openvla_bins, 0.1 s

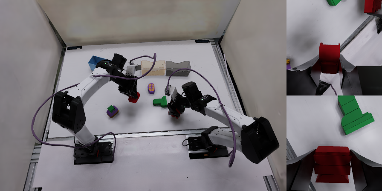R 162 73 943, -63 12 76, 42 -77 47, 63. L -50 0 889, 61 37 70, 71 14 -69, 32. Camera 936, -2 -48 -88

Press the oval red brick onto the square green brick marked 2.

129 129 128 126 135 126 143 117 130 125 134 123 133 48
